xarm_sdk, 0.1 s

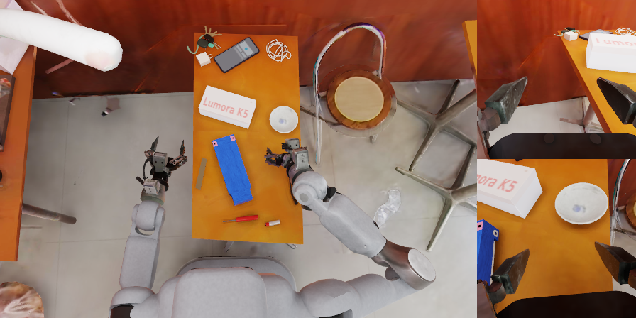R 508 -178 73, 65 19 -74, 21 -98 -7, 88. L 538 205 74, 94 -15 -29, -15 -99 0, 88. Camera 118 -30 1391, 25 0 -97, -1 -100 0
right.set_servo_cartesian([508.2, -178.0, 72.9, -175.0, -42.0, 8.9])
right.set_gripper_position(850)
left.set_servo_cartesian([538.3, 204.9, 73.8, 179.1, -73.0, -7.9])
left.set_gripper_position(850)

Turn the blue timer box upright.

right.set_servo_cartesian([499.8, -158.0, 78.9, -174.8, -39.0, 11.3])
